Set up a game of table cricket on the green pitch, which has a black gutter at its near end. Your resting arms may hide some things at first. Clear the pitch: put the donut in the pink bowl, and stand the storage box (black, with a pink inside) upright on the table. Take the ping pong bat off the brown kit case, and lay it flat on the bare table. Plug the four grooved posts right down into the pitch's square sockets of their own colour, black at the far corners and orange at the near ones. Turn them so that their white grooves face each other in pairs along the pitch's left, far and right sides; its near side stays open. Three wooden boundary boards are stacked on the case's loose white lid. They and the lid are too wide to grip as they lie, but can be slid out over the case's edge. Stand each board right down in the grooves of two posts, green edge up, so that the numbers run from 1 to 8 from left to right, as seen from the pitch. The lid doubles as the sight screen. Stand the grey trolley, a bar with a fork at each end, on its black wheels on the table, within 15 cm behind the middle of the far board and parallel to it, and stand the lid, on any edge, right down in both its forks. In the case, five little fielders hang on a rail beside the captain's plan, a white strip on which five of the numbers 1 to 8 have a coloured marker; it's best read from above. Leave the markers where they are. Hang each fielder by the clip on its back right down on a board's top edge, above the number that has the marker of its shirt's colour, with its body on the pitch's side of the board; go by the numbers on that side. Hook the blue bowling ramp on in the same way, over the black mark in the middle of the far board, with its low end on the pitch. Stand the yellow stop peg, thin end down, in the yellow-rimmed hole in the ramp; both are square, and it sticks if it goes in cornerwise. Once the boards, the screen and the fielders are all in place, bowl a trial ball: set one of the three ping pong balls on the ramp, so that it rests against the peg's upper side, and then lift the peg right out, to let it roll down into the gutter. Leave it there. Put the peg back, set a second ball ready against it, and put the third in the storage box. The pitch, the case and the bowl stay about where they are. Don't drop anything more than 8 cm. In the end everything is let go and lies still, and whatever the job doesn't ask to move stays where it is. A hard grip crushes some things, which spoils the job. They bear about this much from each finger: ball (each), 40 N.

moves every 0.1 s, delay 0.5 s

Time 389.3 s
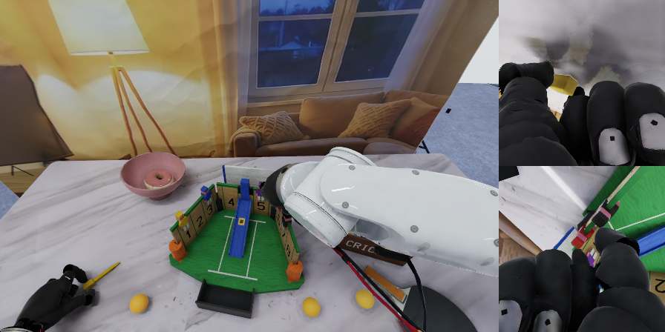C544 R519603324522597503509501400023e596548258 L396650297547568556423500564030e376554206

L498500500500500501489
L498500500500500500489
L499500500500500500489
hold
hold
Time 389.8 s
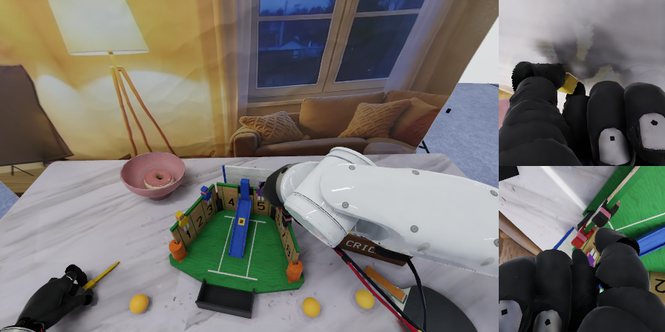C544 R519603324522597503509501400023e596548258 L397650297547568556424500564014e376554206

hold
hold
R502497507500504503500 L502486501500501501490
R504495514500509505500 L505471502501503503490
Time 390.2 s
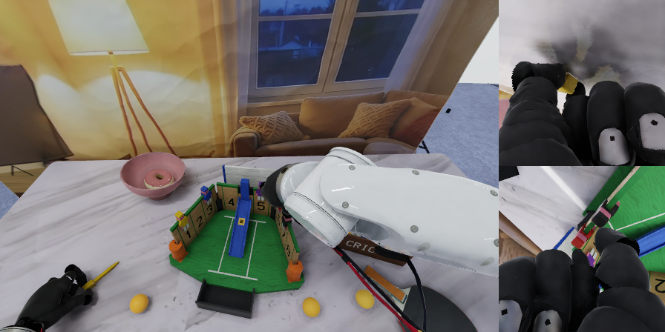C544 R519603324522597503509501400023e596548258 L396650298547568556424500564014e375552207

R505494517501510505500 L506465503502504503490
R504494517501510506500 L512468504503507505490
R505494519500512507500 L518470506504510509490
R503495516500509505500 L515479506504508507490
R503494516501509505500 L516478508504509506490
R504493518501512506500 L519474508504511509490
R503495515501509505500 L515479507504508507490
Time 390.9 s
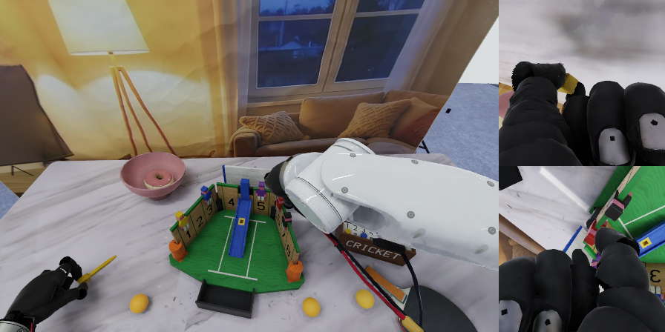C544 R522601329517599501497502400023e595549258 L398639298547569555427496568014e373545207

R503495516501509505500 L516480507504509507490
R505494520501513507500 L520476509505512509490
R503494514500509505500 L513482507504507506490
R500498505 L513482508504507506490
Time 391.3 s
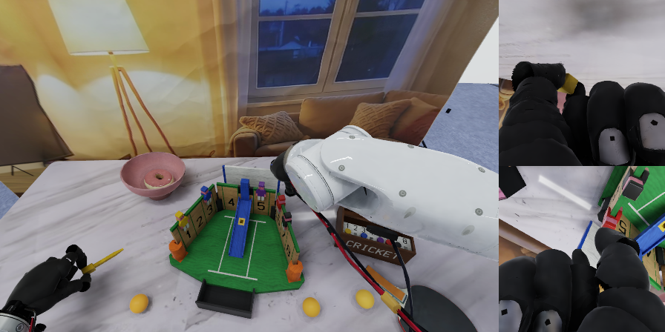C544 R524598337508600500479501402023e593550260 L406628301545573552440482578014e371539208

L520478509505512510490
R499499501 L523473512506514511490
R498499501 L523473512506513511490
R498499501 L523474512506513511490
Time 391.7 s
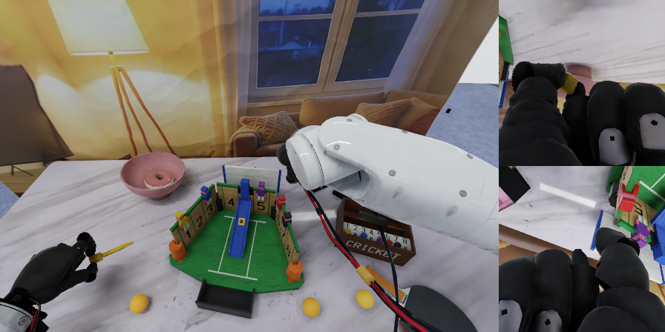C544 R526596343501600500465500406023e591550261 L412621303544574550453471583014e371535209

Re499506498 L524476511506513510490
Re499507498 L524479511506513510490
L524481511506514511490
L524482512506514510490
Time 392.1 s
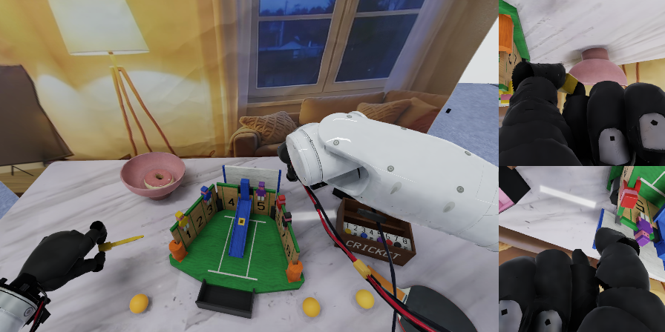C544 R526596343500600500465500406023e591551261 L421612307541578547475460588014e371533210

L524482512506513510490
L524483512506513510490
L525482512507513510490
L525484512507513510490
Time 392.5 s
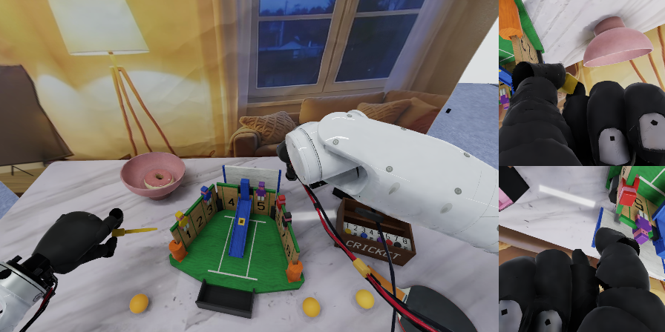C544 R526596343500600500465500406023e590552261 L431605310537581545501451587014e371532210

L525486512506514510490
L524490513506514511490
L523491513506513510490
L524493512506513510490
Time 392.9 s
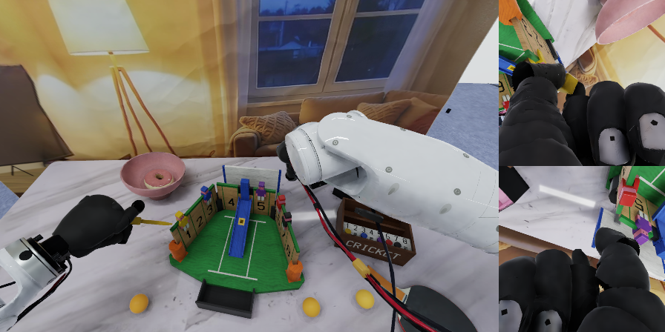C544 R526596343500600500465500406023e590552261 L440599314532583545526446580014e371536212

Re500506497 L524493513507513510490
Re499506497 L525494512506513510490
L525495511505513511490
L525497512506513510490
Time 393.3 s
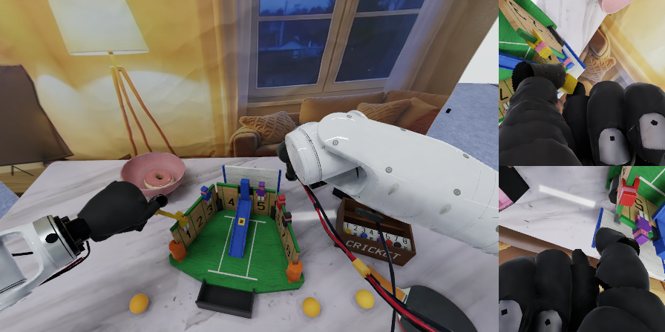C544 R526596343500600500465500406023e590552261 L450596318528585545551447568014e373543215

L525498512506513510490
L525502511505514510490
L526503511506514510490
L525506511506513511490
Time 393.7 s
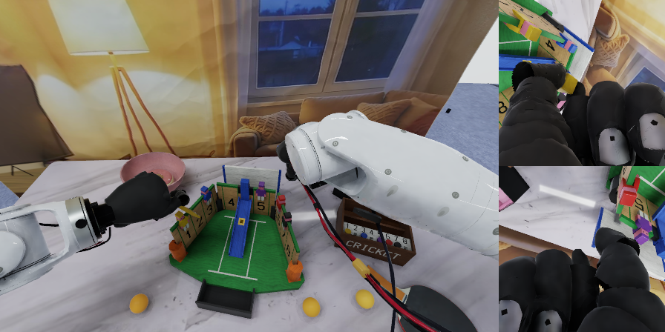C544 R526596343500600499465499406023e590553260 L460595322522585547572453551014e377551222

L526506510505514511490
L526507510505514510490e520510526
L526507511505514510490e521507527
L527510510505514511490
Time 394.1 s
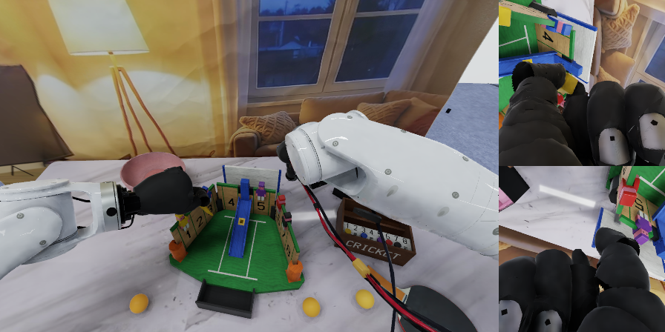C544 R526596343500600500465500406023e590554260 L469597326518584551587463532014e382557231

L526511510505513511490
Re499505498 L526513509505513511490
Re499506497 L523513509504512510490
L516509506503508506490
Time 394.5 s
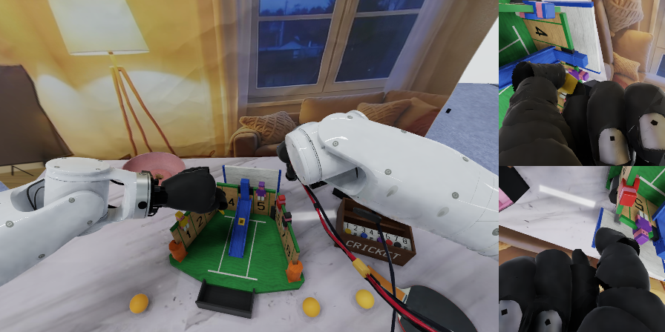C544 R526596343500600500465500406023e590554260 L477600329515583554596475513014e388560240

L510509504502505504490
L507512502501504503490
L507512501500503502490
L505510501500502501490
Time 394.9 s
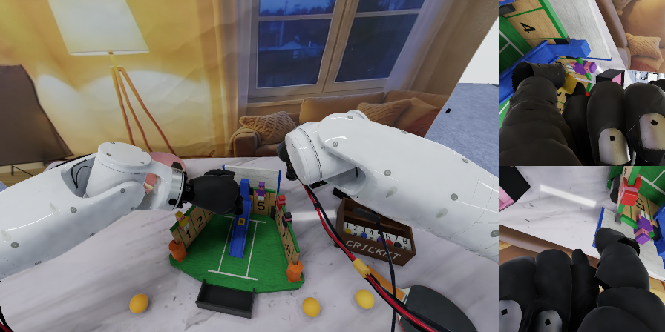C544 R526596343500600500465500406023e589555260 L488606333512581558599492491014e397560251

L505507501501502501490
L504507501
L505506500501502501490
L504507500500502502490
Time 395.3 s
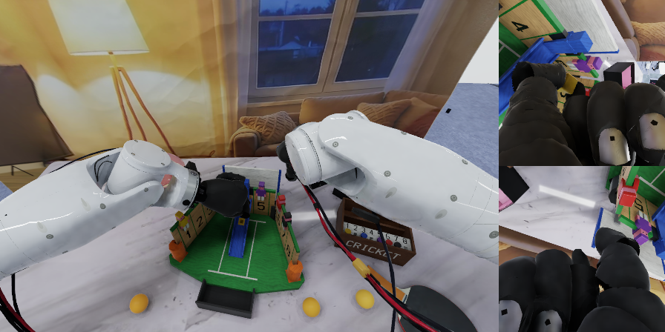C544 R526596343500600500465500406023e589555260 L491611335511580559599497485014e401559255

L505506500
L503503501
L502501500
hold
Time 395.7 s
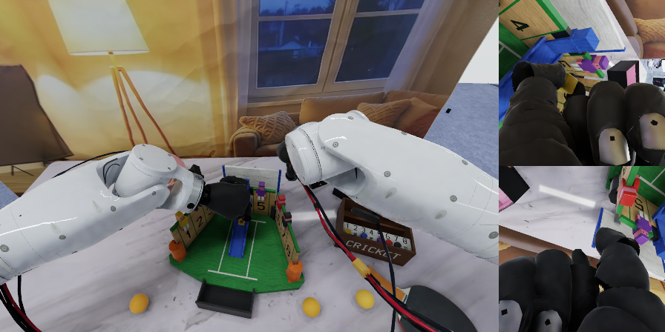C544 R526596343500600500465500406023e589555260 L492614335511579560599499483014e403560256

L502499500
L502499500
hold
hold
